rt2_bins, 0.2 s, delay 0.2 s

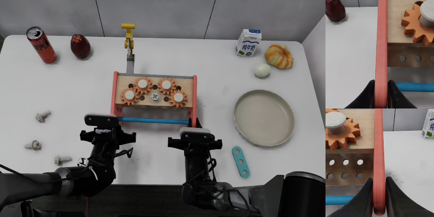R 277 -104 145, 94 -1 -33, -1 -100 0, 10. L 275 127 140, 83 0 -56, 0 -100 0, 11. Camera -2 -5 851, 41 -1 -91, 3 -100 3

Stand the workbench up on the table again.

0 128 128 128 128 128 128 255 129 127 128 130 130 128 255
